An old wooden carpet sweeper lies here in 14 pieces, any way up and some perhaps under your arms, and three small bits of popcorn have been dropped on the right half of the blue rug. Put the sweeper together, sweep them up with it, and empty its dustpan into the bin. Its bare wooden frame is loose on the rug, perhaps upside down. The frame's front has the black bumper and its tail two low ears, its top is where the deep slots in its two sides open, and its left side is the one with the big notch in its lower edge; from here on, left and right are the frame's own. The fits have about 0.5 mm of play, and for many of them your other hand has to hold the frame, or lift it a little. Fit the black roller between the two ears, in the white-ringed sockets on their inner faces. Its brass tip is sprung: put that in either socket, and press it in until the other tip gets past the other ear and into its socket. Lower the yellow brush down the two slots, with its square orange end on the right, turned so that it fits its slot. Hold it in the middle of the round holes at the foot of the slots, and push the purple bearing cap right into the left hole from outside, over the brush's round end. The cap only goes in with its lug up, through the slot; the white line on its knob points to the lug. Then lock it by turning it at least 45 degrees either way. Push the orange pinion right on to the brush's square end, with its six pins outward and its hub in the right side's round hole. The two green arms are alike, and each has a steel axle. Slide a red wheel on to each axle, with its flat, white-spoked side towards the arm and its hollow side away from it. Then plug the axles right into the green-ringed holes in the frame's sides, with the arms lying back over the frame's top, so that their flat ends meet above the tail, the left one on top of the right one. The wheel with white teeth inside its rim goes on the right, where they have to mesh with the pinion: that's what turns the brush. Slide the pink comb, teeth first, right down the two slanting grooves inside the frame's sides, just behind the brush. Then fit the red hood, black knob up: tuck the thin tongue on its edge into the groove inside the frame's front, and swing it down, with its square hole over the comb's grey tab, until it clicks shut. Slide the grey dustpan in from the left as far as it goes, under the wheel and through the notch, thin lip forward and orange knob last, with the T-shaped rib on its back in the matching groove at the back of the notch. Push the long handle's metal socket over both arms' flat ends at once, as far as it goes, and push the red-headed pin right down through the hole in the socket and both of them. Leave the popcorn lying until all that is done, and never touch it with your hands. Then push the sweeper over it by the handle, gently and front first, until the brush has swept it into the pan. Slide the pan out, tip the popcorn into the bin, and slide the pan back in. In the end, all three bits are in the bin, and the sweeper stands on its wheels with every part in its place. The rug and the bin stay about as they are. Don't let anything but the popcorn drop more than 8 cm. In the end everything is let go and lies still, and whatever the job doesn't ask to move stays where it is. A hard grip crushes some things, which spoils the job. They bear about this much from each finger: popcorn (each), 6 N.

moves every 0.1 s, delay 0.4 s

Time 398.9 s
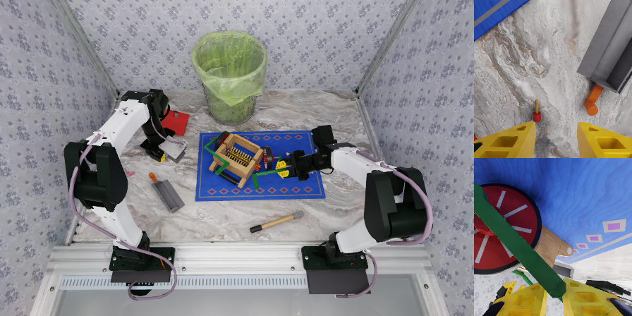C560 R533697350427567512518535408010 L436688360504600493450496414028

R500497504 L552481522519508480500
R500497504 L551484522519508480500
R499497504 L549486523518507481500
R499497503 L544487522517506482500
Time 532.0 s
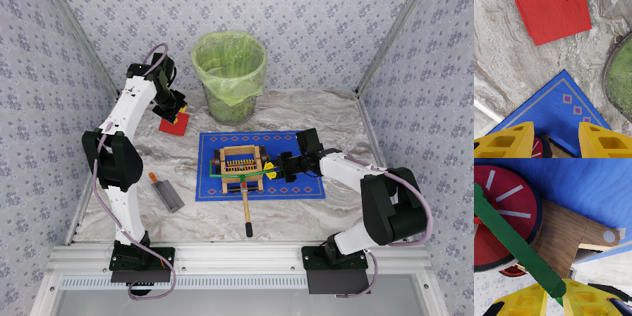C560 R523698350426566514519540410010 L443675396511596527554472579031

L482526546506487492500
L482527544505488493500
L483527540505489493500
L486525535504491494500
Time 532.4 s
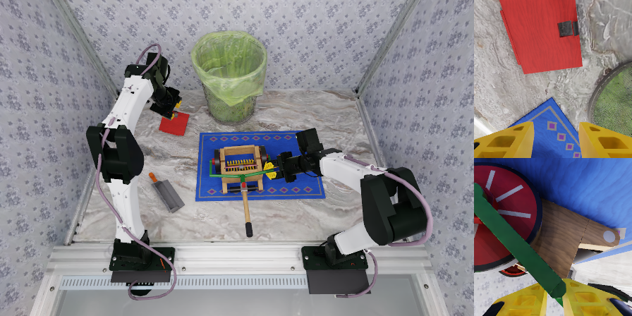C560 R523698350426566514519540410010 L437681406510595531543468584031

L489523530504492494500
L492518525504494495500
L494520520503496495500
L496520517503497496500
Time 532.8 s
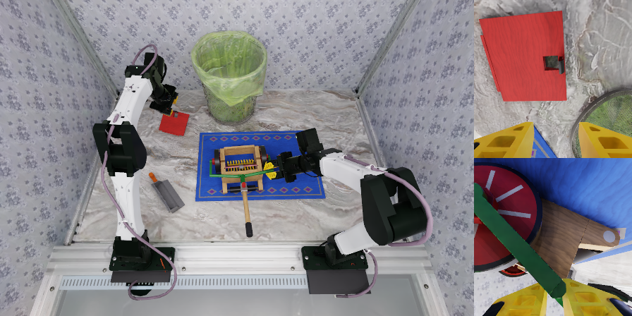C560 R523698350426566514519540410010 L432686415509593535532464588031

L497521517503498496500
L497522516503498496500
L498526514501499496500
L498530513500499496500
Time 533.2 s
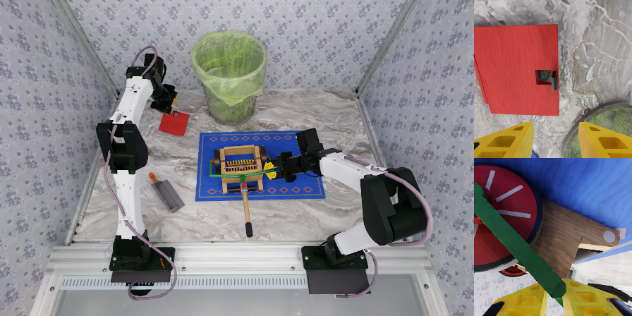C560 R523698350426566514519540410010 L431689419508593536528463589031

L498531511500499497500
L498527510500499497500
L498523509500499497500
L498519509500499497500
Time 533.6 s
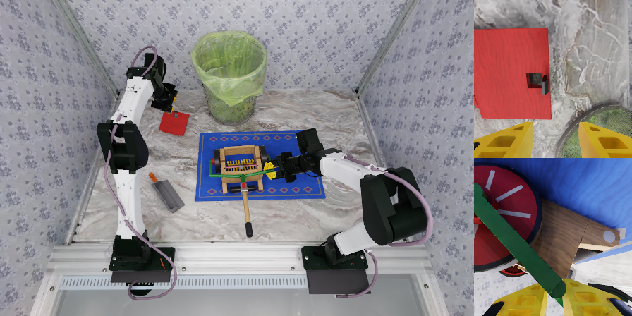C560 R523698350426566514519540410010 L431690421508592539527460588031

L498519509500499497500
L498519509500499497500
L498516508501499497500
L498509506501500497500
